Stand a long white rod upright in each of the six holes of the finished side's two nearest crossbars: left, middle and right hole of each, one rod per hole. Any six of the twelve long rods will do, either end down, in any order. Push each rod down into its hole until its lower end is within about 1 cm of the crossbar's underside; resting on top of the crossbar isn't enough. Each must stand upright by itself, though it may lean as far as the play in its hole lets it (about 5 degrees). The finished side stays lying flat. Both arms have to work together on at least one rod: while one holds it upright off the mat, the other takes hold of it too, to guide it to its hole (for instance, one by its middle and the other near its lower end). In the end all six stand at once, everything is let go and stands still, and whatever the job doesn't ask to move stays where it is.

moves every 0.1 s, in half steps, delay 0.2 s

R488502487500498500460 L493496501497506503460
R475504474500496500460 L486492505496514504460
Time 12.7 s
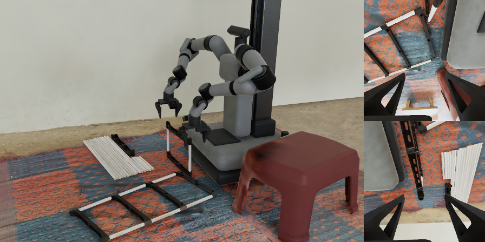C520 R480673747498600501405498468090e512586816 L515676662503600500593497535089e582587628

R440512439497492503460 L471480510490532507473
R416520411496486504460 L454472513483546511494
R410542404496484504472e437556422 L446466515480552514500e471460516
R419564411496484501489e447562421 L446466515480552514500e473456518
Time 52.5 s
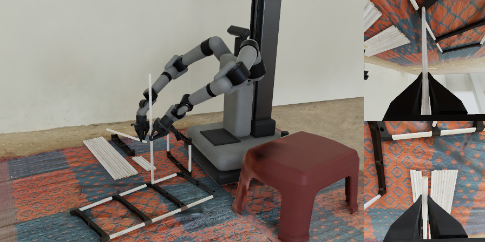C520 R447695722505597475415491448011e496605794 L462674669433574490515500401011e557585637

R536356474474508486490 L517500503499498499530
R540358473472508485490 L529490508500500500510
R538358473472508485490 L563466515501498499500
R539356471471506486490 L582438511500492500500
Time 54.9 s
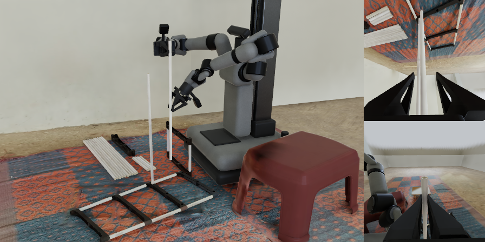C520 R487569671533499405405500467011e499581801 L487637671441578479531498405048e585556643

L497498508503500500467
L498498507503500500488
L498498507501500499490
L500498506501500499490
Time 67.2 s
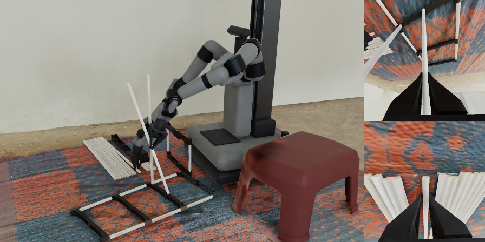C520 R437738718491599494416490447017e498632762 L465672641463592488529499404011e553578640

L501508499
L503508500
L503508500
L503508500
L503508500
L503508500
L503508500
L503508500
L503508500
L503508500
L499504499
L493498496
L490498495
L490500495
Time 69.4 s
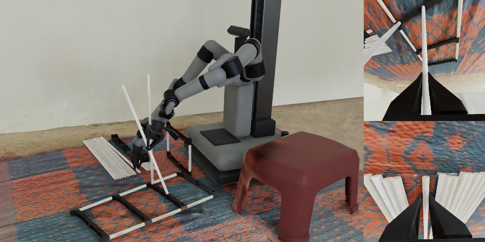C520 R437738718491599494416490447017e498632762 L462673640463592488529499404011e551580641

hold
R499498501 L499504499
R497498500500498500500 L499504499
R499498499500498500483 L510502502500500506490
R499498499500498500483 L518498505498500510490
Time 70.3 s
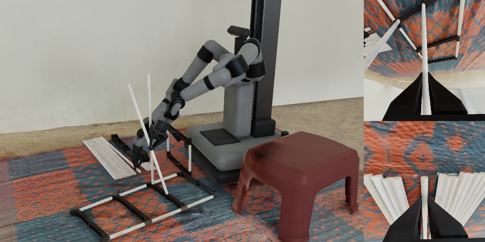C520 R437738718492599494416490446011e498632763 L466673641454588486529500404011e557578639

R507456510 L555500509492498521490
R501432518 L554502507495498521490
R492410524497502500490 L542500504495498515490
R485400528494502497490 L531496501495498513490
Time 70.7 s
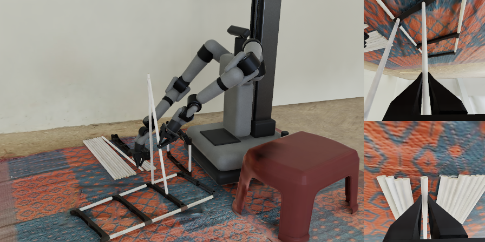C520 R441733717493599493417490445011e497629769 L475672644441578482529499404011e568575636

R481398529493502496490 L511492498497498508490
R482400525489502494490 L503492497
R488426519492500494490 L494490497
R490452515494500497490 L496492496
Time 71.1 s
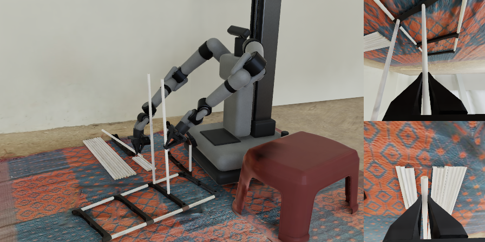C520 R440715720496599487416490447011e495619782 L481674645436574481528500404011e573575635

R493474504 L496492496
R497488497 L496492496
R497494497 L496492496
R497494497 L496492498
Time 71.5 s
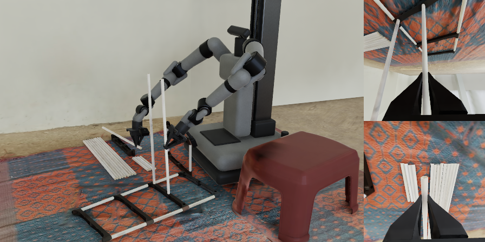C520 R439707723498599484415490448011e495614788 L481674645436574481528500404011e573575635

R497494497 L497492497
R497494497 L497494497
R497494497 L497494497
R496494498 L497494497
R496496498 L496494498
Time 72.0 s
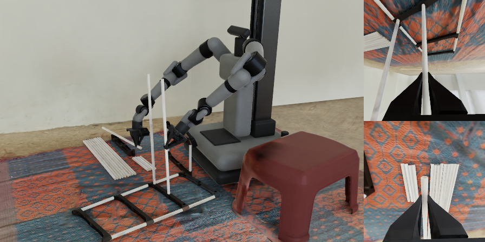C520 R439707723498599484416490448011e495614788 L481674645436574480529499404011e573575635

L496494498
L497494497
L499496499
L499496499
L497496500
L497496500
L499496499
L497496500
R509482497497500497490 L491496503498500504490
R517464492493500496490 L484496507498500507490
R537418479485498492490 L487500507498500507490
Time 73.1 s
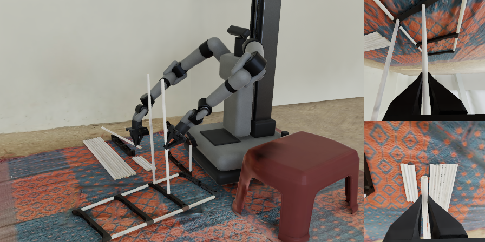C520 R439706722498599483416490447011e495613788 L481673644436574480529499404011e573575635

R553384475479498489490 L493510507
R559366472476496489490 L494506505500500500538
R559372478476496489490 L496500504500500500538
R559374475476496489490 L514494509500500500531
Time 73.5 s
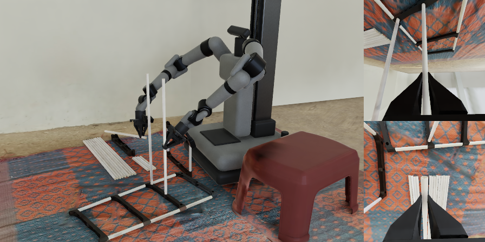C520 R448687716506595470416488447011e497605796 L479674645433571479530499405014e572576635

R560372471473496489490 L528488509500500500510
R560372465473496489490 L565466519
R561374462472496488490 L584442517499498499500
R559374458469498488490 L587422517502496496500
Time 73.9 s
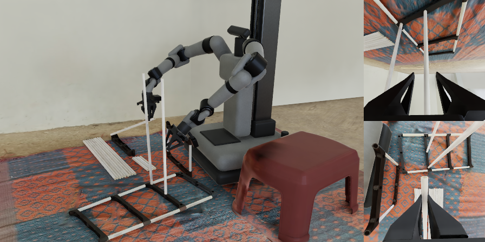C520 R461661708515587453417486446011e501594804 L484673647434573480529500404048e576574635

R561374454469500488490 L579410511500494497500
R562378452469502485490 L575402509500492497500
R564378448468504483490 L576404508502492496500
R560382444468508481490 L571398508502492496500
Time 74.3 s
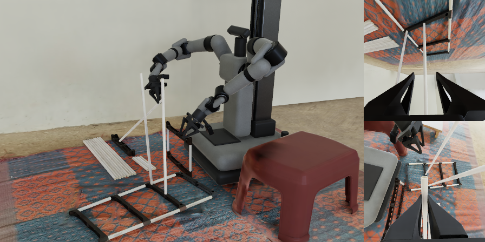C520 R474634699525572435416482448011e504586809 L502659652437575479530499405048e597565640

R560384441467508479490 L572398509502492496500
R561386434463508475490 L551424510
R562388428461508471490 L530448505500496503500
R560394421463508469490 L515480505
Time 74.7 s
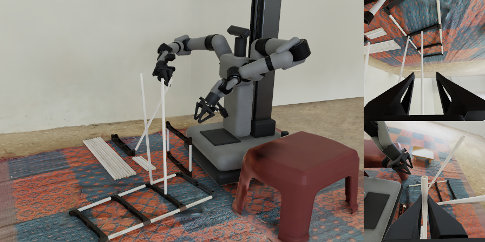C520 R486609687530550419411483457011e504583809 L518642655443579478534499406048e622563651

R558398418464506471490e467512454 L503490503
R558400407467504474490e460512431 L496494501
R554402397471504475490 L497494503
R539418398477504478490 L497496503
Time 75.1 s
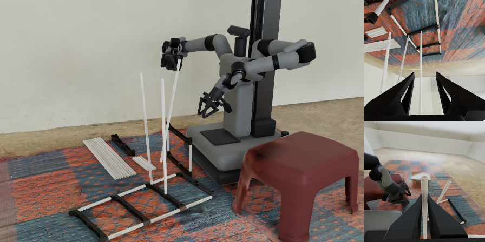C520 R497587671532520408406492465011e499585801 L521639655443579477536499407048e629566655

R538432404481500480490 L497496503
R523458431489500488490 L476496495
R516474455 L455496487
R504492477 L433498475
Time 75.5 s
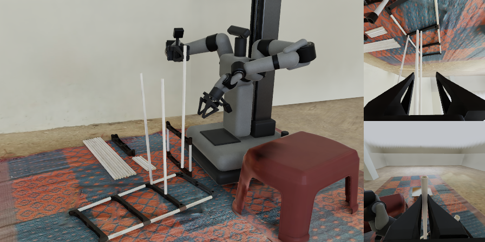C520 R504570652532500405405500468011e492588784 L520638655443579477536499407048e627565654

R496504490 L424504475
R497508497 L440502485
R496510498 L460504499
R497508497 L481502507504502499460
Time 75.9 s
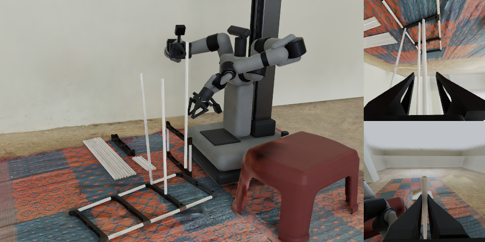C520 R506567648532498405405499468011e491588779 L508637649442578475536497407048e615560648

R497510497 L490500504503502500460
R496510498 L497498506501502501467
R496510498 L497498506501502501488
R496510498 L497498506501502501490
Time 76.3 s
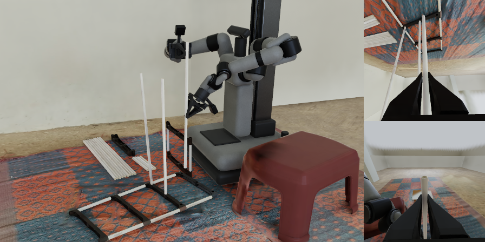C520 R506567648532498405405499468011e491588779 L505638648443579476536498407011e610559646

R497508497 L497498506504500502490
R497510497 L497498506504500502490
R497508497 L497498506
R497508497 L497498506
R496508498 L496496507
R497508497 L496496507
R497508497 L497498506
R497508497 L497498506
R496508498 L497496506
R496508498 L497498506
R497508497 L497498506
R497508497 L496496507
R496508498 L497496506
R497508500 L497498506
R497508500 L497496506
R497508500 L497496506
R499508499 L497496506
R499508499503500500530 L496496507
R499506499503500500530 L497498506
R497504500503500500523 L497498506
L497496506
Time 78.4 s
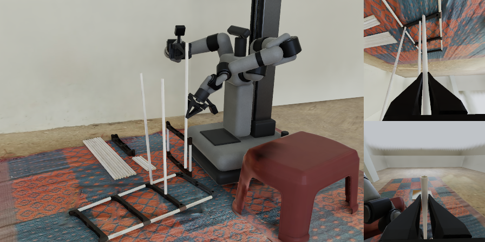C520 R506568648532499405405500468026e491588779 L505638648443579476536498407011e610559646

L496496507
L497496506
L497496506
R494502520 L497498506
R489506538 L497498506
R485542575 L495500494501498499490
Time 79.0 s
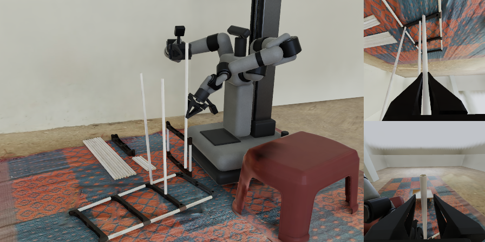C520 R505569648532500405405500468039e491588781 L505638648443579476536498407011e610559646

R481580600 L493502484503494497490
R472620595507502502500 L489512456504486493490
R469640578514502503500 L485522434506478489490
R473642564525498512500 L484530425508476485490
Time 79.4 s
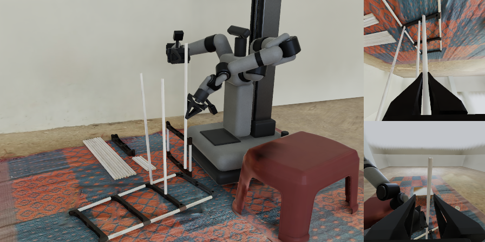C520 R503578663532501405405499468039e495590794 L504638646445580476539499408011e608559646

R467638561535498519500 L484532433508478485490
R450634558540498522500e525468529 L481536436509480486490
R440632556540498522500e518472516 L479540440510482488490
R428626557540500522500 L472548447510482488490
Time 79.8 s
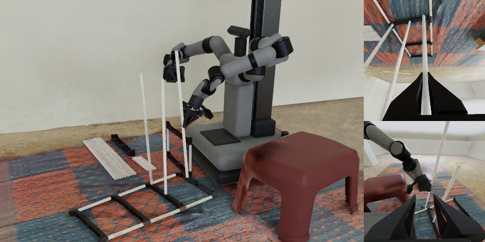C520 R497607676533522408406497466039e501592806 L501644630457585471554499416011e599560642

R429616556540498522500 L465552454510482488490
R423618556540498522500 L454556472512480486490
R419616554540496522500 L445558486513478488490
R421612550539494521500 L449548501512484489490
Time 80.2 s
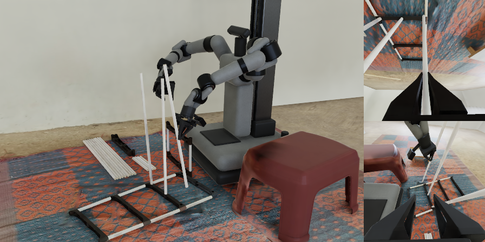C520 R482633688527552419407492463039e503590807 L496653617469590471566498425011e586563638

R419610548539496521500 L460536507509488492490
R418608547539496521478 L470530501506494497490
R418608544539494521478 L475528491
R420610540539494521489 L485526495
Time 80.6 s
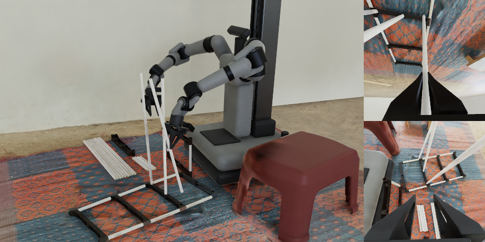C520 R464656699518577439409489459034e500593803 L487661615478594473574498433011e573569636

R422614537540496520500 L489522502
R428620532540496520500 L490514507
R434626526539494521500 L490510504
R450636517539494518500 L491502503
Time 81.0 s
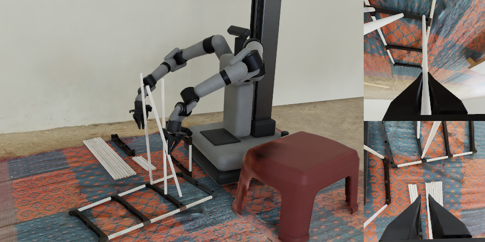C520 R445679710505593464412487454016e495599792 L486667614479594474575498434011e569572636

R460642510539494518500 L491498503
R479646492525494509500 L491496503
R495648480510496502500 L491496503
R506626478e521584417 L491496503
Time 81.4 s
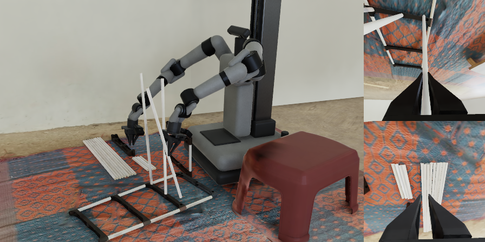C520 R432705717491599492415489449016e492611775 L486668614479594474575498434011e569573635

R518604478e522564424 L491496503
R518570478 L491496503
R515544481 L493496501
R506516483 L496496501
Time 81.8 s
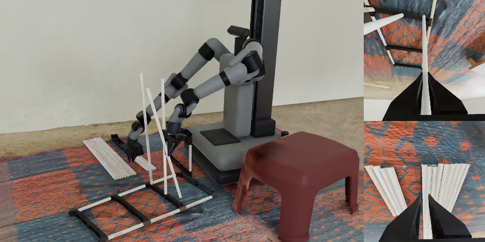C520 R431729716491600496415490448016e495625760 L486668614479594474575499433011e569573635

R505506487
R503502492
R502502493
R502500493
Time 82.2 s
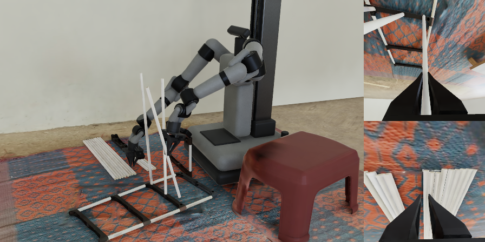C520 R432732715492600495415490448016e496627755 L485668614478594475575499433011e569573635

R503502494
R503502497
R503502497
R502502496
R502500496
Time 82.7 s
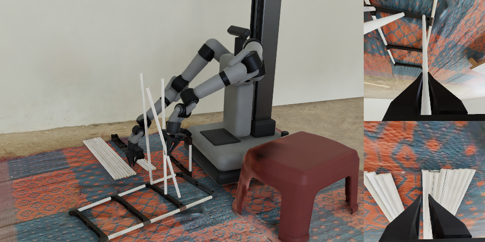C520 R432732714492600495415490448016e496627754 L485668614478594475575499433011e569573635

R503502497
R502502496
R500500494
hold
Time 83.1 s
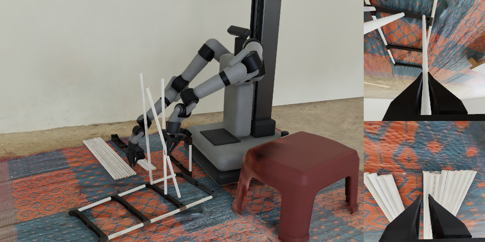C520 R432732714492600495415490448016e496627754 L485668614478594475575499433011e569573635

hold
hold
R501514499 L507502493
R501524499 L515504486
R509532497 L518504481
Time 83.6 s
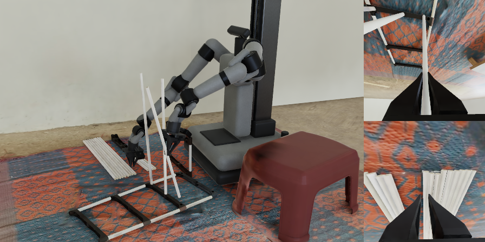C520 R431732714491599495415490448016e497628754 L485668614478594475574499433011e569573635

R516536493 L522508477
R517524495 L516512479
R523514495 L512516483
R514506500 L507512493
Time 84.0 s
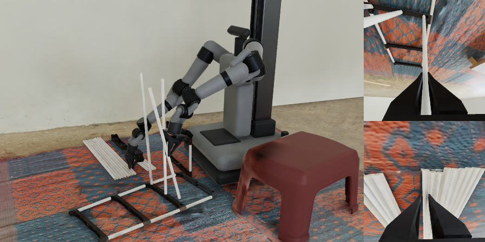C520 R431737715490599495415489448016e498632753 L486668611477594474574500433011e570573635

R500500511 L504512499
R501502513 L503512500
R504502510 L501514499
R501502510 L500510500
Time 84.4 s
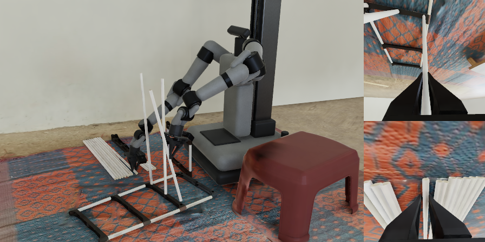C520 R434738713492599494416490447016e499632753 L488670609477594474575500433011e570574635

R500502511 L500512500
R501504510 L500512500
R501504510 L501512499
R500504511 L500508500
